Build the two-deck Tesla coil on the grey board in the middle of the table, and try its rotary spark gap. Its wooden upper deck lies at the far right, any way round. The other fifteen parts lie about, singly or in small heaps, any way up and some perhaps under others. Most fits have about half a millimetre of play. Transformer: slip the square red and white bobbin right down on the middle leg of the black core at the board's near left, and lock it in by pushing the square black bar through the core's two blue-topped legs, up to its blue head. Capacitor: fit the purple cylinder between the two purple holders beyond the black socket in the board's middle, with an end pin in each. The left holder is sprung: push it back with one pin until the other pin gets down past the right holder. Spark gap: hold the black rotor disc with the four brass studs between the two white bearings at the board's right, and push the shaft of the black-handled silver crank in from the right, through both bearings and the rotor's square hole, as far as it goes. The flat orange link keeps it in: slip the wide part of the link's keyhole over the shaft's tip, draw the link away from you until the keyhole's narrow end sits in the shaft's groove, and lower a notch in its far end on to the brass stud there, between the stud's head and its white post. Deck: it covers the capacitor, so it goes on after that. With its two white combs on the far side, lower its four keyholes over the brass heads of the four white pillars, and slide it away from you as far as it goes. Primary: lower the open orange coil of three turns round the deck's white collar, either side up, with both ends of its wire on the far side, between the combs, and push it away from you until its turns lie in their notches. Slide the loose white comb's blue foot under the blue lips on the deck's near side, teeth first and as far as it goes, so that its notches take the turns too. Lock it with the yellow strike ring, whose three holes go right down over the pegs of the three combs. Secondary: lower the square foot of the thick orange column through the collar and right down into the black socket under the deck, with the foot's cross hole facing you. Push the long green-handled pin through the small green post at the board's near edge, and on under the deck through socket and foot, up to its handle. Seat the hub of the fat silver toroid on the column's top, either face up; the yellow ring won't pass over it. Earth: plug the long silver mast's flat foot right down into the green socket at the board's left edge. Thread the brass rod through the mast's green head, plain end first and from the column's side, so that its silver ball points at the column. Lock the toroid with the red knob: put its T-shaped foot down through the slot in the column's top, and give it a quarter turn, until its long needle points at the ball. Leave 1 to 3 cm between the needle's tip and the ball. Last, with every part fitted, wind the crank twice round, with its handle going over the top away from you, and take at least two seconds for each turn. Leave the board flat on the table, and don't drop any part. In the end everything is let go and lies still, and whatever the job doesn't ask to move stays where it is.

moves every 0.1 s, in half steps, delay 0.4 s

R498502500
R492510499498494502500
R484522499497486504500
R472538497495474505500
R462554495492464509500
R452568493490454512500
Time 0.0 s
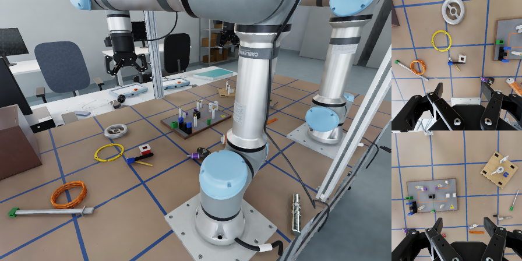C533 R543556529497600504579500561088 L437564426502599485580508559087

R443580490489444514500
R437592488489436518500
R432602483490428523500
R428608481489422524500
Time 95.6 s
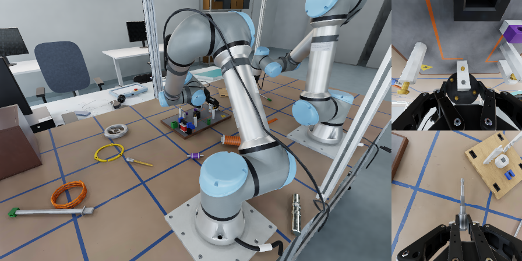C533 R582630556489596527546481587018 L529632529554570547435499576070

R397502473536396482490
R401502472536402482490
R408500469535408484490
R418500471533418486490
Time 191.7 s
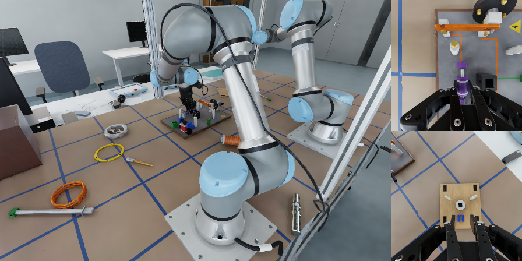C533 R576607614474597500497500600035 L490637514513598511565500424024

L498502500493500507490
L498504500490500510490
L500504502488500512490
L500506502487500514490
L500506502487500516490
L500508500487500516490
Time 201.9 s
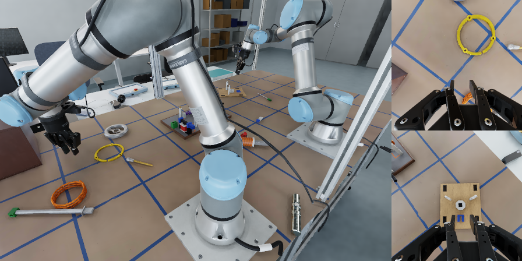C533 R576607614474597500497500600035 L375622389501600505599499484038

L498502408500488502500
L500500447500494502500
L499498471
L499498486
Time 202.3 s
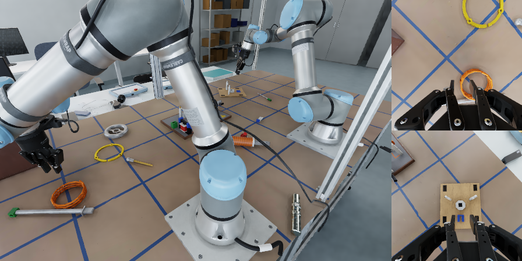C533 R576607614474597500497500600035 L373623368501600506600499493038

L499498494
L499498496
hold
hold
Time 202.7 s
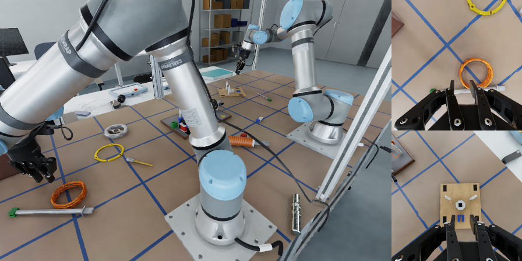C533 R576607614474597500497500600035 L373623362500600506600500496038

R496512499500500500524
R494524499500500500524
R492534501500500500524
R492544499498500500523
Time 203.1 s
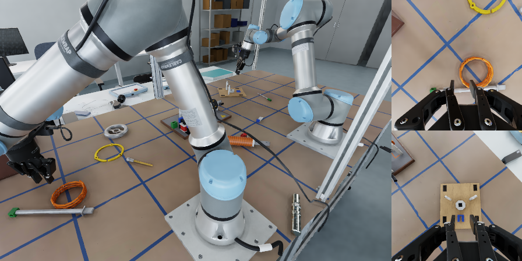C533 R576607614474597500497500600035 L372623361500600506600500496038

R490548498498500500510
R490550498
R490550498
R490552500
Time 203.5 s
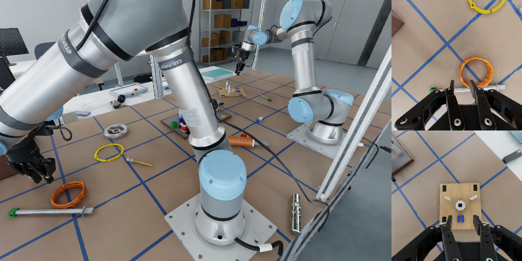C533 R576609614474597500497499600059 L372623361500600506600500496038

R490552500
R490552500
R490552500
R492544499
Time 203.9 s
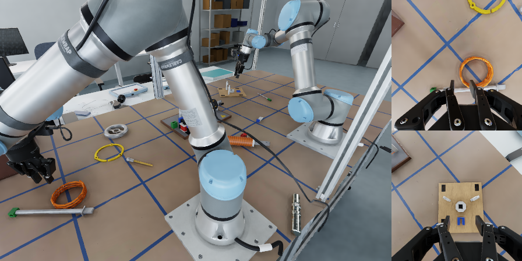C533 R575615614474597499497500600058 L372623361500600506600500496038

R492544499
R492544499
R490548498
R490550498
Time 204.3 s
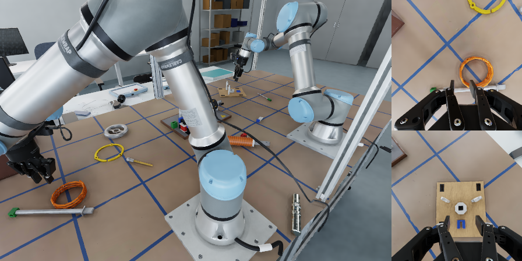C533 R573621614474597499497500600058 L372623361500600506600500496038

R490550498
R490546498
R490544498
R492540499
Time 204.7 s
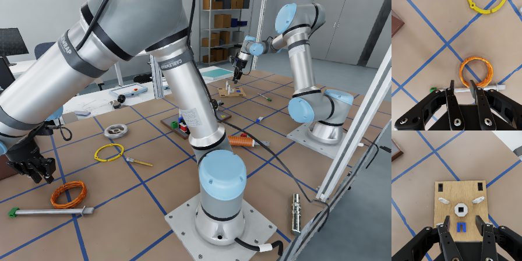C533 R572626614474597499497500600058 L372623361500600506600500496038

R494532499
R494530499
R494528499
R494526499
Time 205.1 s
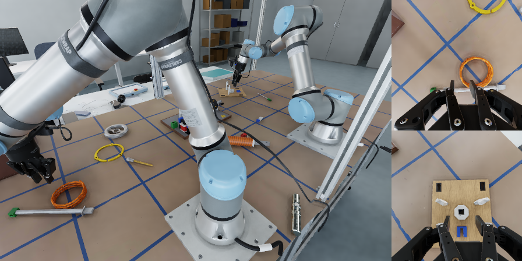C533 R571631614474597499497500600058 L372623361500600506600500496038

R494526499
R494524499
R494522499
R494520499
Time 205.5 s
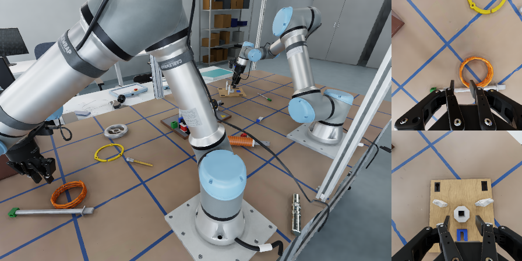C533 R571634614474597499497500600058 L372623361500600506600500496038

R494520497
R496518497
R496516497
R496514497
